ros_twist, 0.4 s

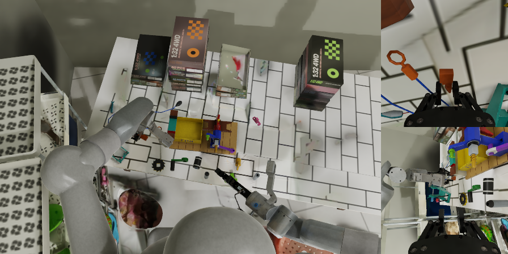R 334 -62 170, 66 69 -31, -6 -36 -93, 21. L 528 254 16, 7 15 -99, -89 45 0, 18. Camera 68 54 1236, 38 -1 -93, 2 -100 2

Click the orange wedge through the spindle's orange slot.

right_twist: {linear: {x: 0.000, y: 0.000, z: 0.000}, angular: {x: 0.00, y: 0.00, z: 0.00}}
right_gripper: {position: 0.022}
left_twist: {linear: {x: -0.013, y: -0.053, z: 0.098}, angular: {x: 0.00, y: -0.01, z: 0.00}}
left_gripper: {position: 0.003}
